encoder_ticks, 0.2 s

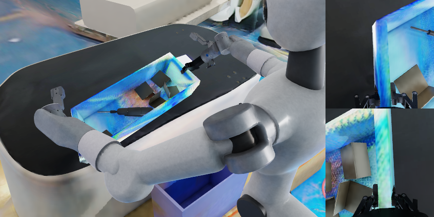R joints 54 24 -20 -41 43 54 10, 700 -290 897, 63 29 -72, 3 -93 -35, 19. L joints -51 30 22 -43 -12 48 -51, 631 326 876, 51 -42 -75, -37 -90 25, 17. Camera -255 632 1640, 62 -51 -59, -63 -78 1
2662,2321,1820,1582,2543,2667,2164,19,1473,2395,2301,1562,1913,2589,1471,17

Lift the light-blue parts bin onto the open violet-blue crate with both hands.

2667,2322,1827,1566,2548,2660,2169,0,1470,2395,2290,1547,1905,2592,1474,0
